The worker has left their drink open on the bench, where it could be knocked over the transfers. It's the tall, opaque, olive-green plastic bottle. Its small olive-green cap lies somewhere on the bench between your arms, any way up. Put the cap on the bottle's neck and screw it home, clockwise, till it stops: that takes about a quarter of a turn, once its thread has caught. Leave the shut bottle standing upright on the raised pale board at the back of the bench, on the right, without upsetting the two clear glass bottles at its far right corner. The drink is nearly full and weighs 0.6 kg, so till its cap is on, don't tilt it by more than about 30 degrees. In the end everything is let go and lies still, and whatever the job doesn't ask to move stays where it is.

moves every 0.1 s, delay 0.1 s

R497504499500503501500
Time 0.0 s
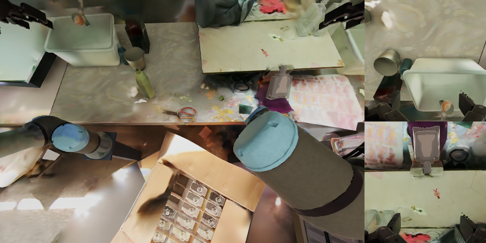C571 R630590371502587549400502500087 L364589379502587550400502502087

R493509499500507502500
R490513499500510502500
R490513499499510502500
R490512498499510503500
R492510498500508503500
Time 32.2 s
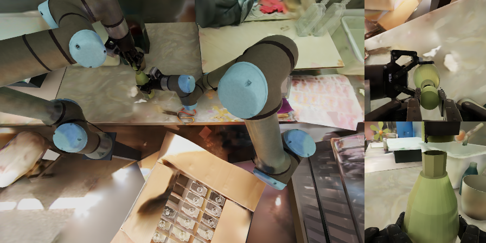C571 R437661368416540536540500592072 L441631367500600503408498540028

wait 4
L501500500
L501501499
L501502499
L500503499
L500502500
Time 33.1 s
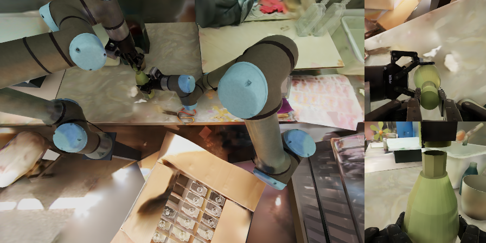C571 R437661368416540536540500592072 L441632366500600504408498540028

L500503500
L500503500
L500503500
L500503500
L500503501
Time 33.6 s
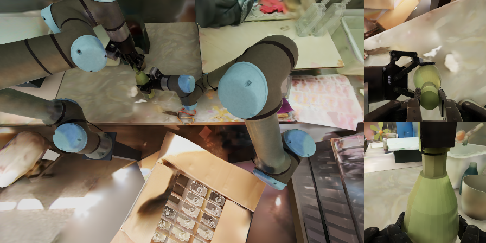C571 R437661368416540536540500592072 L441633366500600504408498540028

L500503501
L500503501
L500503500
L500503500
L500502500
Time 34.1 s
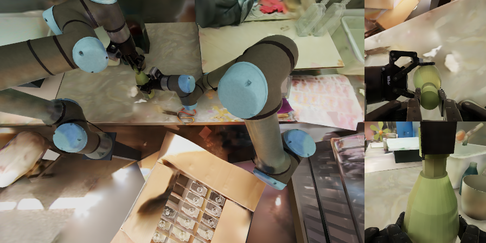C571 R437661368416540536540500592072 L441634366500600504408498540028

L500502500
L500503500
L500504500
L500504501
L500502500
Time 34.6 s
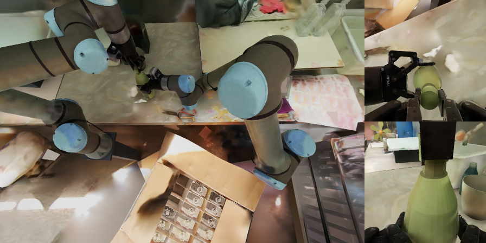C571 R437661368416540536540500592072 L441635366500600504408498540028

L500502500
L500502500
L500503500
L500503500
L500504500
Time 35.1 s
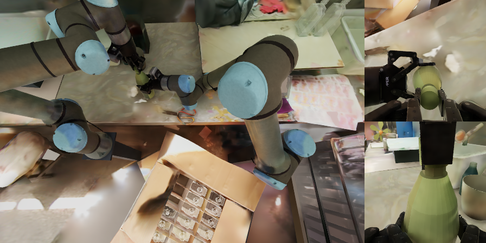C571 R437661368416540536540500592072 L441636366500600504408498540028

L500503500
L500503500
L500503500
L500503501
L500503500
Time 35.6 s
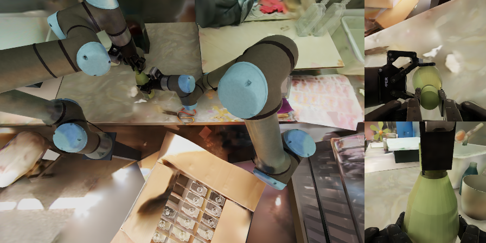C571 R437661368416540536540500592072 L441637367500600504408498540028

L500500500
hold
L500499500
hold
hold
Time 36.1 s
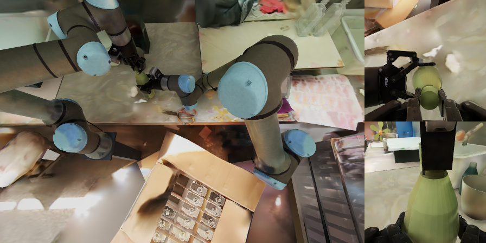C571 R437661368416540536540500592072 L441637367500600504408498540028

hold
L500500500500503500490
L500500500500506500490
L500501500500510500490
L500501500500512500490
L500502500500516500490
L499502500500518501490
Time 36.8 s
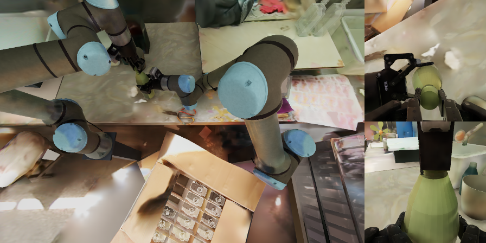C571 R437661368416540536540500592072 L441637367500600504414498552028

L499502500500519501490
L499502500500519501490
L499502500500519501490
L499502500500519501490
L499502500500519501490
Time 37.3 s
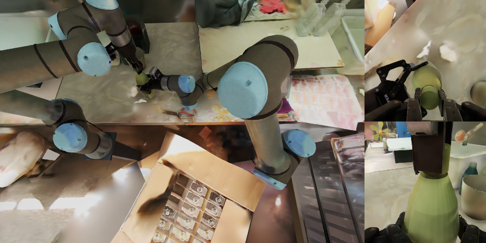C571 R437661368416540536540500592072 L441637367500600504434497575028

L499502500500519501490
L499502500500519501490
L499502500500519501490
L499503501500519501490
L499503501500519501490
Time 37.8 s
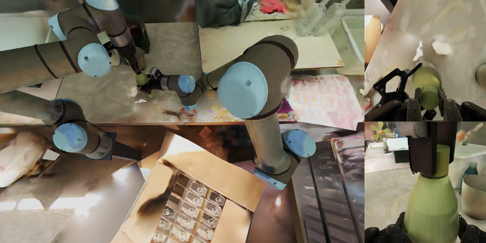C571 R437661368416540536540500592072 L441638367500600504462496593028

L499502501500518502490
L499502500500519502490
L499502500500519502490
L500502500499519501490
L500502500499518501490
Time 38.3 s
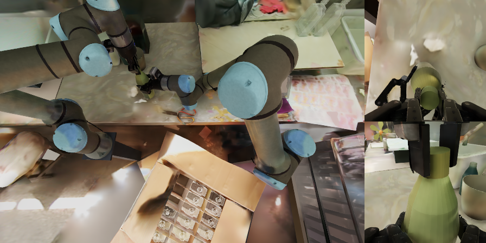C571 R437661368416540536540500592072 L441638367500600504488496599028

L499502499498518501490
L499502499499519501490
L498502499499519501490
L499502500500519501490
L499501500500519501490
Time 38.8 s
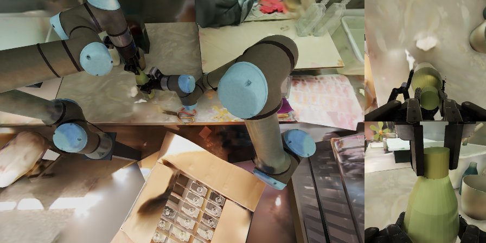C571 R437661368416540536540500592072 L441639367500600503518497598028

L499501500500519501490
L499501500500519501490
L499502500500519501490
L499502500500519501490
L499502500500519501490
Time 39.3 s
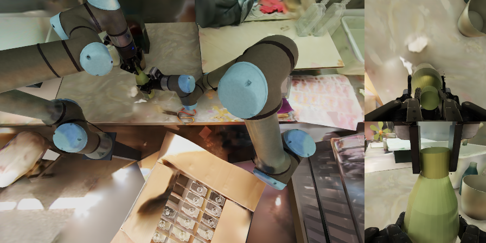C571 R437661368416540536540500592072 L441639367500600503547497588028

L499503499500519501490
L499503499500519501490
L499502499500519501490
L499502499499519502490
L499502499499519502490
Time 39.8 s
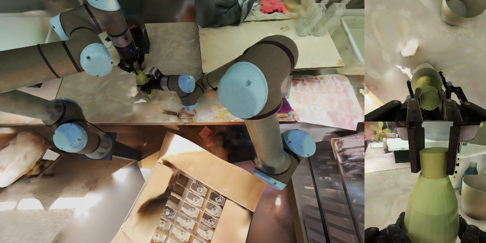C571 R437661368416540536540500592072 L441639367500600503573498568028

L499502500499518502490
L500500500500500500490
L500500500500500500490
hold
L500500500500505500490
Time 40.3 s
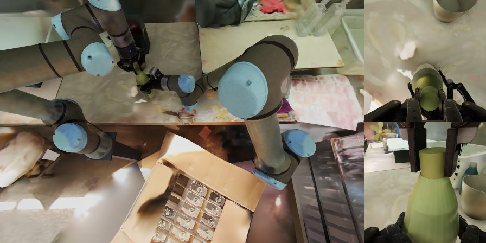C571 R437661368416540536540500592072 L441639367499600503579499561029

hold
hold
L500500500500505500490
L500500500500510500490
L500500500500509500490
L500500500500504500490
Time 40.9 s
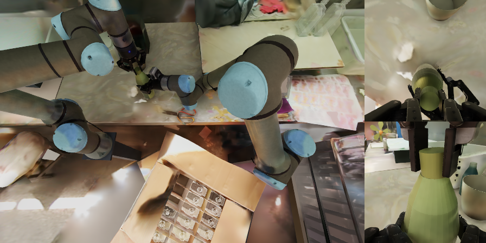C571 R437661368416540536540500592072 L441639367499600503584499553029

hold
hold
L500500500500500500531
L500500500500500500531
L500500500500500500531
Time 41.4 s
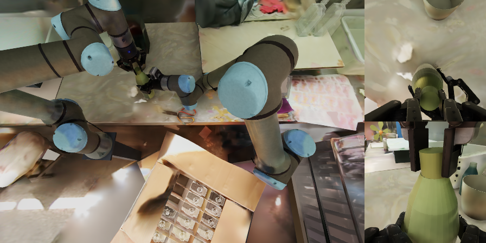C571 R437661368416540536540500592072 L441639367499600503585499552033

L500500500500500500523
L500500500500500500511
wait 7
L500494500
L500488500
L500483500
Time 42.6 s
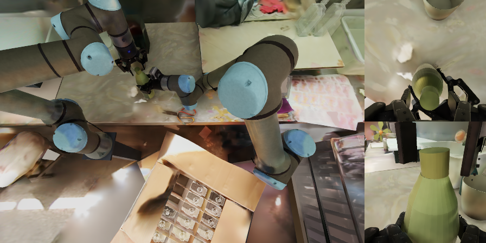C571 R437661368416540536540500592072 L441638367499600503585499552060

L500485500
L498485500
L496485500
L495484500
L495484500
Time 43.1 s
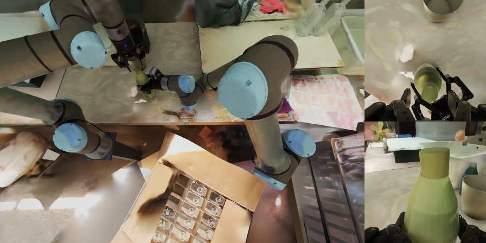C571 R437661368416540536540500592072 L440631367499600503585499552060

L495484500
L494484500
L495485500
L492487499
L490488499
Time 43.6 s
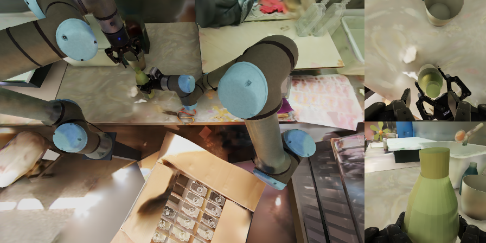C571 R437661368416540536540500592072 L438624366499600503585499552060

L488488499
L489487500
L488488499
L488488499
L488488499
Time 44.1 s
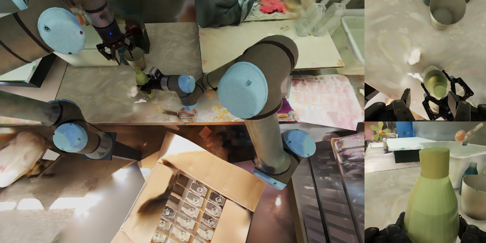C571 R437661368416540536540500592072 L433619366499600503585499552060

L489488500
L492492500
R500498500 L492492499
R500495500 L490491499
R500492500 L488488499
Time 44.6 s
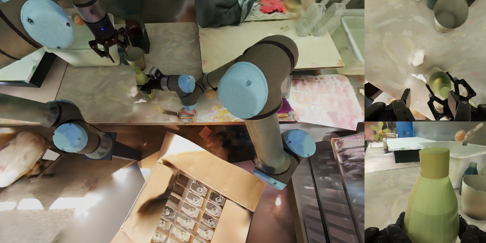C571 R437661368416541536540500592072 L428614365499600503585499552060

R500490500 L488488499
R500491500 L488488499
R501491500 L488488499
R501491500 L488488499
R501491500 L488488499
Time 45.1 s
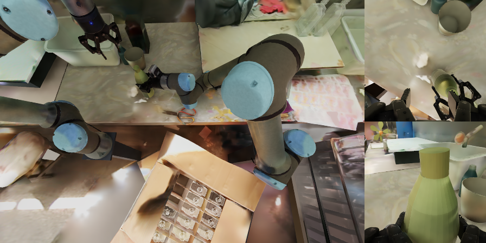C571 R437658368416541536540500592072 L423610365499600503585499552060

R500494501 L492492499
R508478502 L478480498
R517462504500501500490 L464466497
R531448507500502500490 L455457497
R539450508500503500490 L459461497
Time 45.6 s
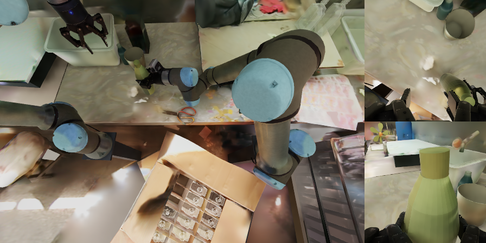C571 R441648369417541537540500591072 L413600364499600503585499552060

R532463507 L474476498
R520477504 L486487499
R511488502 L496496499
R512487502 L495495499
R512486502500501500490 L495495499
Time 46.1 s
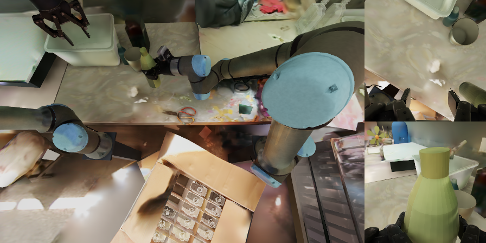C571 R452635371417541539543500591072 L404592363499600503585499552060

R511487503 L495495499
R511487503 L495495499
R511487503501501501490 L495495499
R508491501 L496496500
R508491501 L498498500
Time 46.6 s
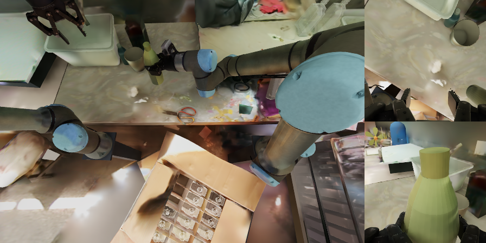C571 R457630373418541540544500590072 L401590363499600503585499552060

R508490502
R510488502
R509490502500501500490
R508491502
R507491501
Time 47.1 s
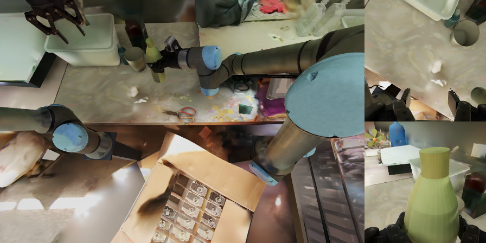C571 R460626373418541541544500590072 L401589363499600503585499552060

R507492501
R506492501
R506493502
R505494501
R504496500
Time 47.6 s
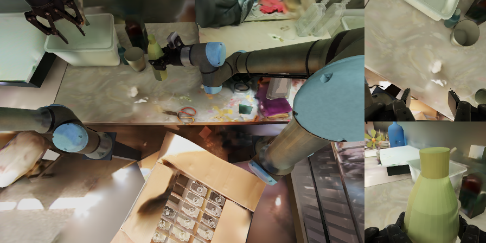C571 R463623374418541541545500589072 L401589363499600503585499552060

R503496500
R503496501
R504495501
R503496501500501500490
R503496500
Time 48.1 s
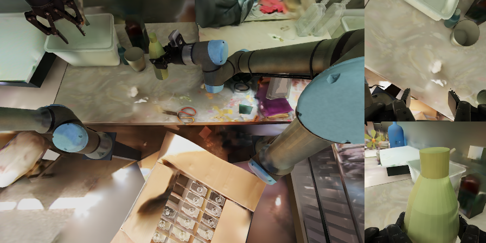C571 R465622374418541541545500589072 L401589363499600503585499552060

R503496501
R502496500
R502497500
R502497500
R502497500
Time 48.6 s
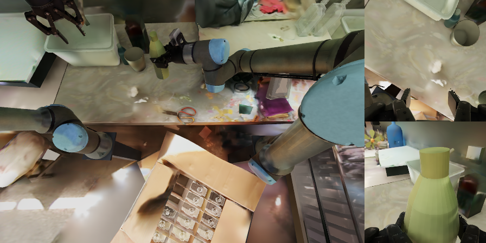C571 R465621375419541542546500589072 L401589363499600503585499552060

R502497501
R502497500
R503496500
R503497500
R502497501
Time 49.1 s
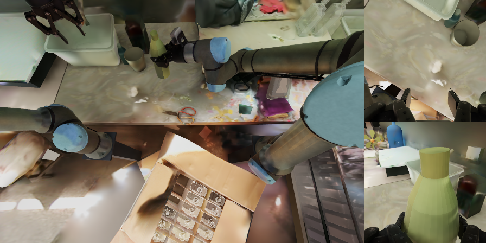C571 R466620375419541542546500589072 L401589363499600503585499552060

R502497501
R501497500
R501497500
hold
hold
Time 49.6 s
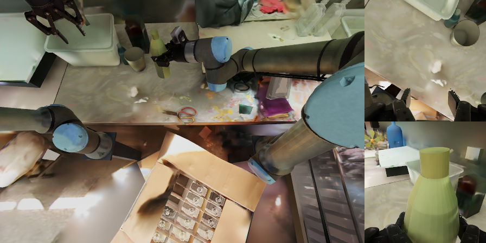C571 R467619375419541542546500589072 L401589363499600503585499552060

hold
R507500505500501500490
R524502519500503499490
R549505538500505498490
R574508552500507498490
R594509558500508498490
R608509557500510499490
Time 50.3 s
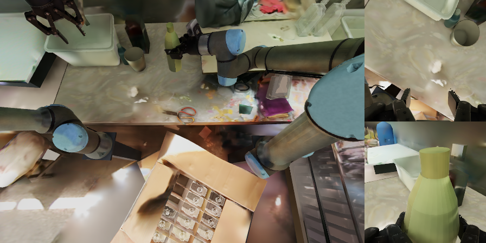C571 R486621389423543547551499586072 L401589363499600503585499552060

R614507550500510500490
R612506539500511501490
R604504528500510501490
R589503518501509502490
R570502511501507502490
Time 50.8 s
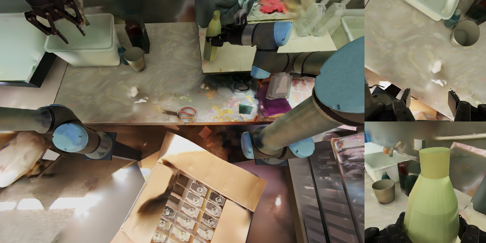C571 R535624409431542559565499576072 L401589363499600503585499552060

R543501505501505502490
R518500502
R503500500
R500500500
hold
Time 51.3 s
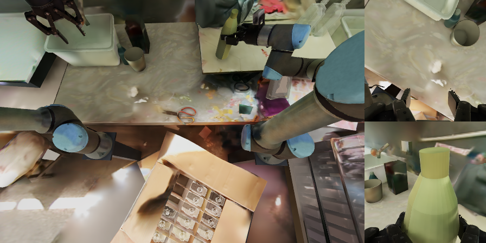C571 R550624412434540563569500572072 L401589363499600503585499552060

hold
R500501500
R500502500
R500503500
R500503500
R500503500
R500503500
R500503500
R500502500
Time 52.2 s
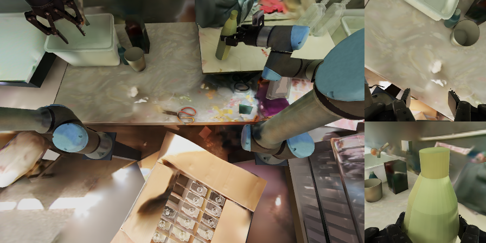C571 R550625412434540563569500572072 L401589363499600503585499552060

R500502501
R500503501
R500504500
R500503500
R500503500
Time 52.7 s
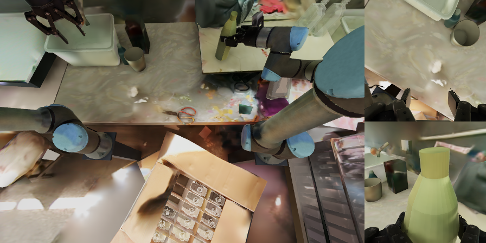C571 R550626412434540563569500572072 L401589363499600503585499552060

R500503500
R500500500
hold
hold
hold
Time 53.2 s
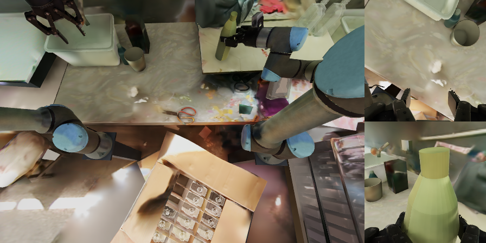C571 R550626412434540563569500573072 L401589363499600503585499552060

hold
R500500501501500500516
R500500500501500500516
R500500500501500500516
R500501499500500500513
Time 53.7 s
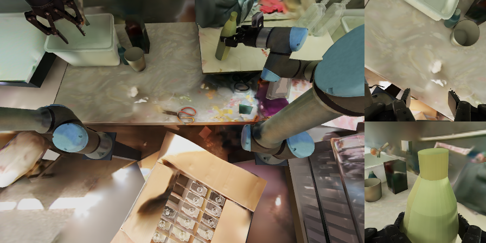C571 R550626412434540563569499573087 L401589363499600503585499552060

hold
hold
hold
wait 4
R507492493
R514484486
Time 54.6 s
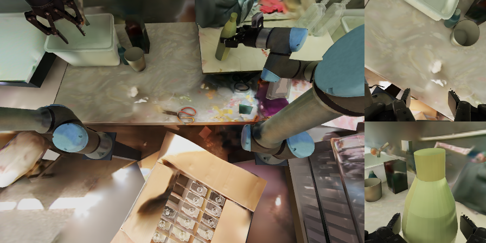C571 R550626412434540563569499573087 L401589363499600503585499552060

R525470475
R531464469
R535458465
R535459465
R528466472
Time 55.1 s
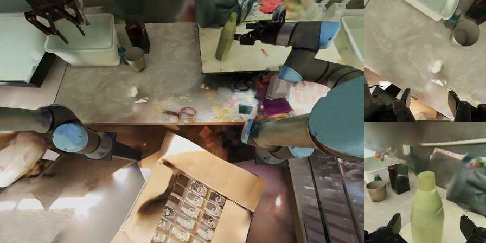C571 R562613400434540563569500573087 L401589363499600503585499552060

R522473478
R511486490
R505493496
hold
hold
